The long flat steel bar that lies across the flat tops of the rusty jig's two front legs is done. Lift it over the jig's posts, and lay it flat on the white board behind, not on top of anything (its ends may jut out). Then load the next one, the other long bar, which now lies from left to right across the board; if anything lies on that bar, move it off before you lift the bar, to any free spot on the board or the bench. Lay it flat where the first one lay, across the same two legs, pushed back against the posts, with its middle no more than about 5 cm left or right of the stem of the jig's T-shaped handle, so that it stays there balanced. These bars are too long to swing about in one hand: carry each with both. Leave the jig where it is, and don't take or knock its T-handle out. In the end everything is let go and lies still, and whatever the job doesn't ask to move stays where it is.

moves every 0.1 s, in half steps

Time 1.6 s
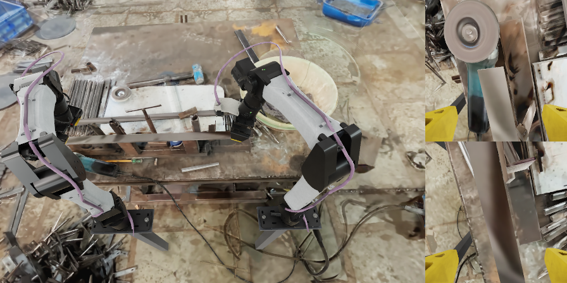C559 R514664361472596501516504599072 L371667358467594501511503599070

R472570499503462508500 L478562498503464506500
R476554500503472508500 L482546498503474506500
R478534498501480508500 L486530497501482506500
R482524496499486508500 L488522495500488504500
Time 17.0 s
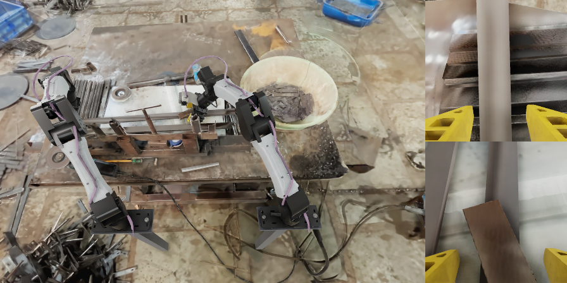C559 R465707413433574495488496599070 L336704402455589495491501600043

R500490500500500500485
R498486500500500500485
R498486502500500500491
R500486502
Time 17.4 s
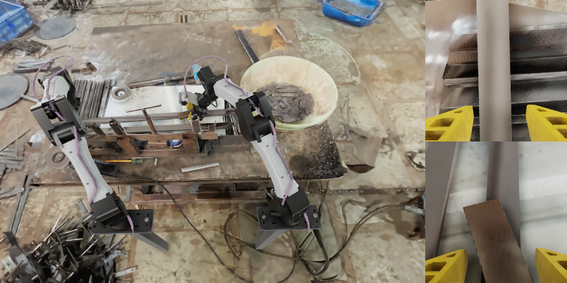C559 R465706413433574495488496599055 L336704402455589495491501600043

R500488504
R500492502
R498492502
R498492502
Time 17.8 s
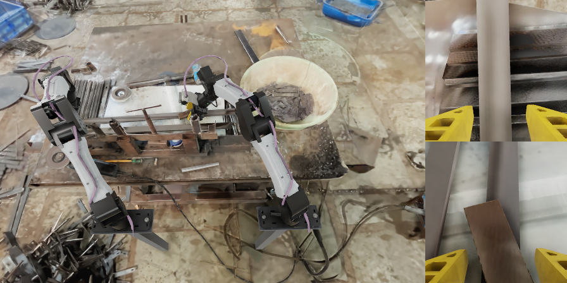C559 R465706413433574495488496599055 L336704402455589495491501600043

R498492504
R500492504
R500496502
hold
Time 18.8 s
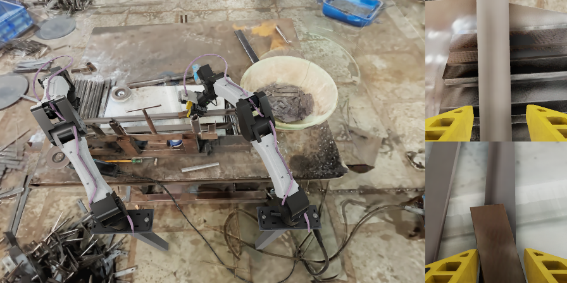C559 R465704413432573495488495599034 L336704402455589495491501600043

R500508498500500500463
R504510498498502498470
R504510498498502498470
R504508498498502498470
R502508498
R502510496
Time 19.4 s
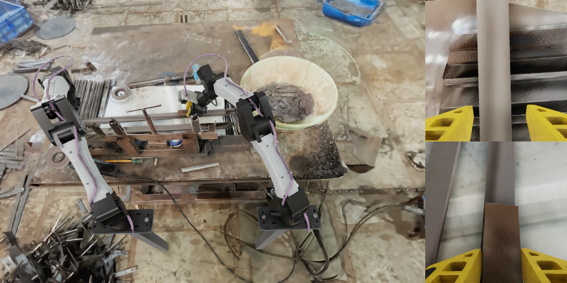C559 R465704413432573496488495599031 L336704402455589495491501600043

R504494504498506498490
R503478510498512498490
R503470536498534498490
R500462560500554498490
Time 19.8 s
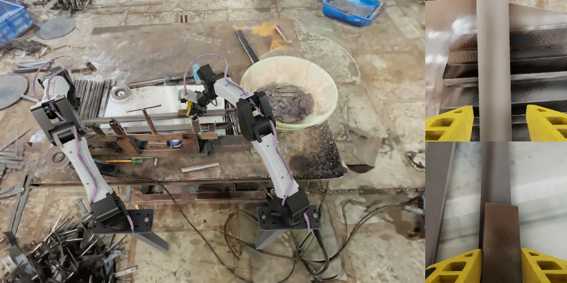C559 R465704414433574498495498600031 L336704402455589495491501600043

R501470580504568498490
R497474596508576501490
R496486590510566501490
R495496578512556501490
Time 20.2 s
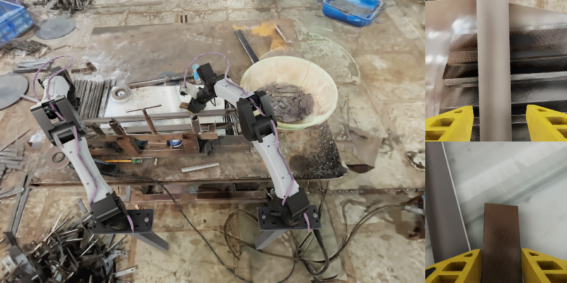C559 R467705423437576516523499597031 L336704402455589495491501600043

R491504557512538503490
R488508541512524505490
R485506533512514505490
R486508525510510503490
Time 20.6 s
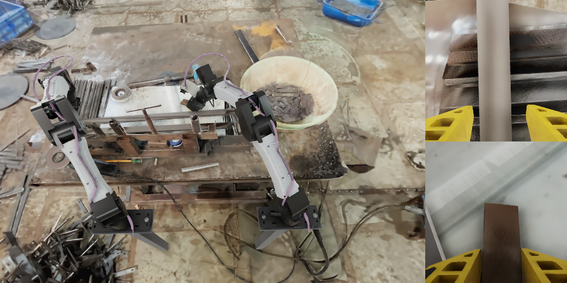C559 R467706428440576526538497593031 L336704402455589495491501600043

R488508519508506501490
R488508517508504501490
R489508515508502501490
R489508515508502501490
R489508515508502501490
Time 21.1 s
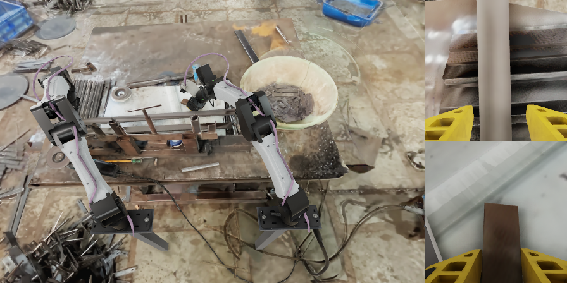C559 R468706428441576527539497592031 L336704402455589495491501600043

R489508515508502503490
R489508513506502503490
R491506509
R495506506
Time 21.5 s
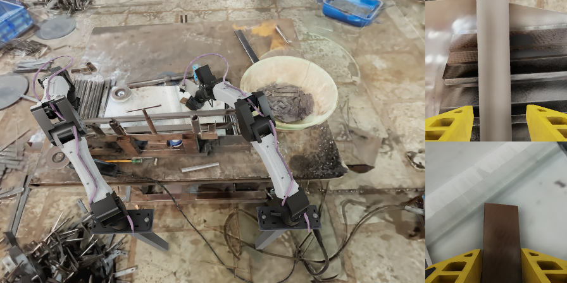C559 R466706430440574531540494592031 L336704402455589495491501600043

R498506502
R500506500
R500506498
R500506498
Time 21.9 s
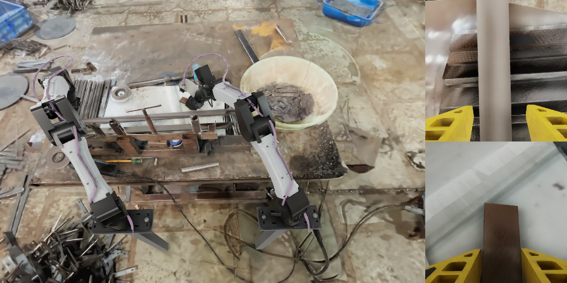C559 R466706430440574531540494591031 L336704402455589495491501600043

R500506498
R502506496
R503506494
R503506494
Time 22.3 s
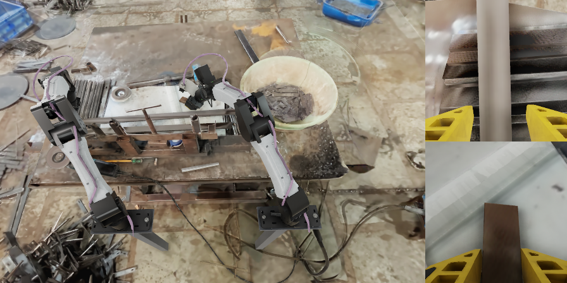C559 R466706431440573531540494591031 L336704402455589495491501600043

R503506494498500498528 L500500500500500500514
R505506494498500498528 L500500500500500500514
R503506494498500498525 L500500500500500500508
R505506494
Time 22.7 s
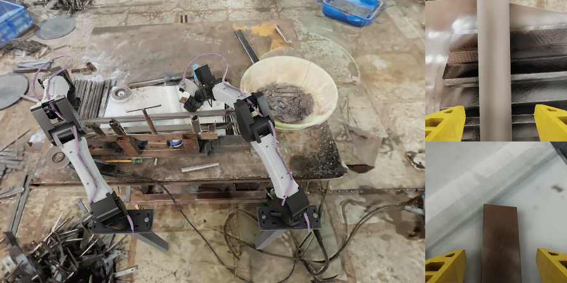C559 R466706431440573532540494591058 L336704402455589495491501600057

R505506494
R505506494
R505506494
R505486492 L500502500
R505468492 L500504500
R513442487495494493500 L500508500
R522416484495490491500 L498510500
R543406472495476487500 L498512502
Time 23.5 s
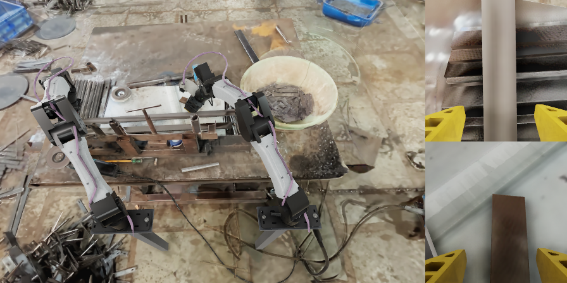C559 R467705428443578526538497593058 L336705401456589493491503600057

R563402468497462486500 L498512504
R576420457494452483500 L497510508
R588430456494450481500 L495512508
R587476454492450479500 L495514508
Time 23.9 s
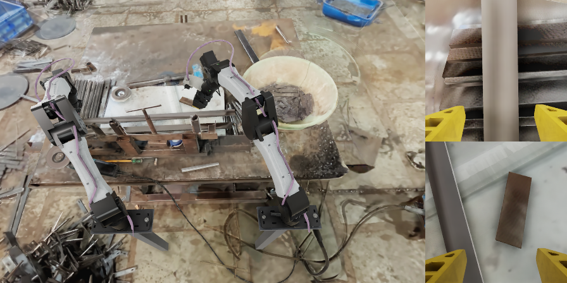C559 R477695423448585513519497598058 L336706401456589493491503600057

R582532441486450477500 L495518506
R563566446486456479500 L497518506
R550576456490464483500 L497516506
R532560475495474491500 L497514506
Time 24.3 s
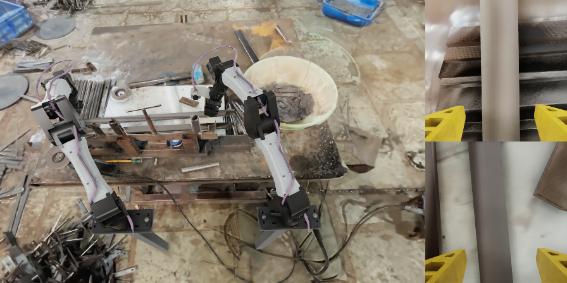C559 R486704414458591495499506600058 L336708401456589494491502600057

R522540496502482496500 L497514506
R515518511508490503500 L498514504
R512512517508494503500 L498514504
R513512515506498503500 L498512504
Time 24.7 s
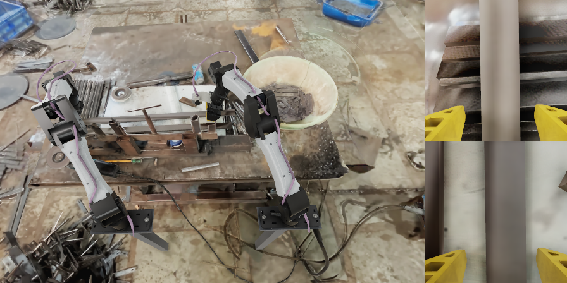C559 R487708412459591492493505600058 L336709401456589494491502600057

R513510515 L498508504
R513510513 L498508504
R513510513 L498508504
R511510513 L498508504
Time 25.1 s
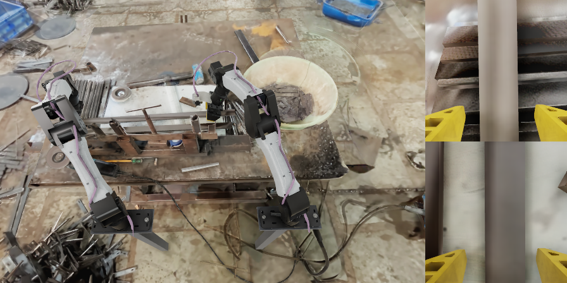C559 R487708413458591492492505600058 L336709402455589494491502600057

R511510513 L498508502
R513510513 L500508502
R513510513 L500508500
R513510513 L500508500
R513510513 L500508498
R513510513 L500508498
R513510513 L500508500
R513510513 L500508500
R513510513 L500508498
R513510513 L500508498
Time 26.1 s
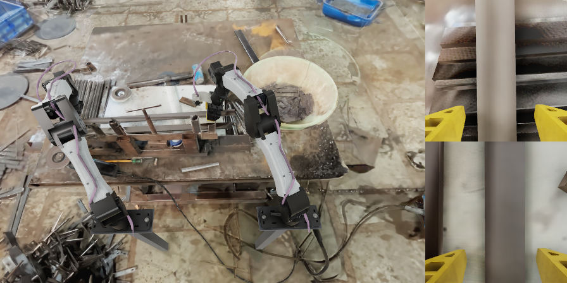C559 R487708413458591492492505600058 L336709402455589495491501600057

R513510513 L500506500
R513510513 L500504500
R513510513
R513510513
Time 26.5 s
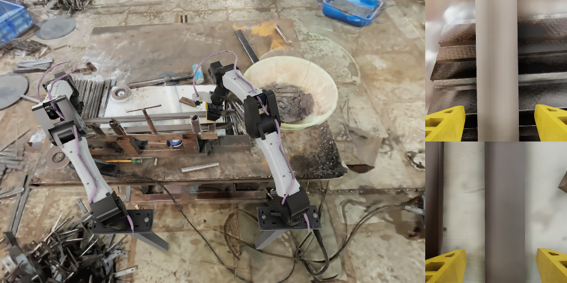C559 R487708413458591492492505600058 L336710402455589494491502600057

R513510513 L500496502
R513510513 L500496502
R513510513 L500494502
R511510513 L500494502
R513510513 L500496502
R513510513 L500494502
R513510513502502498460 L498496502502500500460
R513510513502502498460 L498496502502500500460
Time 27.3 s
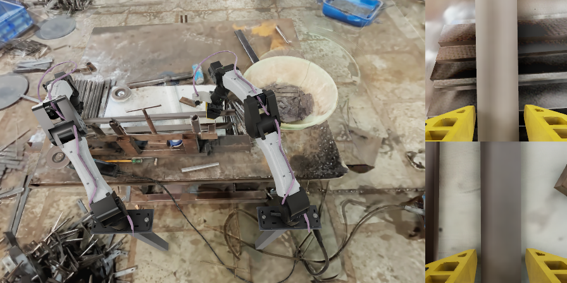C559 R487708413458591494492503600036 L336710402455589494491502600035

R513510509500502498461 L500496502502500500460
R511508509500502498470 L500496502502500500470
R511508509500502500470 L500496502502500500470
R511508507500502500470 L500496502502500500470
R510488505 L500476500
R510466503 L500456500
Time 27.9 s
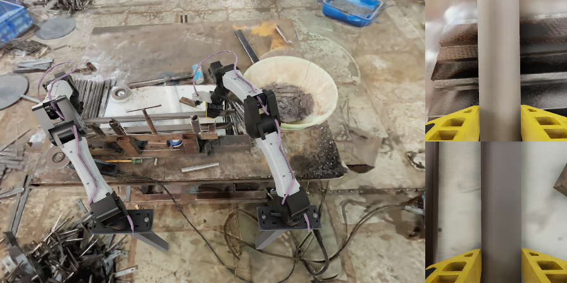C559 R487708413458591494492503600031 L336710402456589494491502600031

R511424493 L499412488
R510382481 L498370480
R510338457 L498332462506500503490
R508306440506502499490 L495298445510500505490
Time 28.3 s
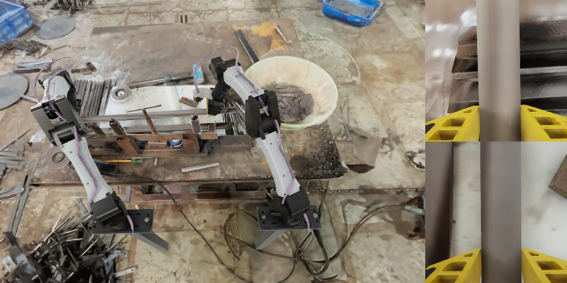C559 R488703413459591492492506600031 L337705400458590491490506599031

R513284429512502501490 L500274436517500508490
R517266423518502502490 L504264440523502508490
R539264425528504503490 L526274458531506509490
R561276429530508501490 L547292472535508509490
